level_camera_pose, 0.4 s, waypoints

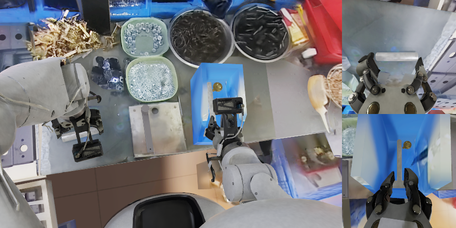R 262 809 199, -6 68 73, 100 -2 9, 24. L -114 867 166, 6 98 -20, -96 0 -28, 102. Camera 877, 16 96 25, 99 -16 0
R565702300494568573600498509024 L472717292506598480404500472102

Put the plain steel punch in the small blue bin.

R565688300494568574600499509026 L471717292506598480404500472062
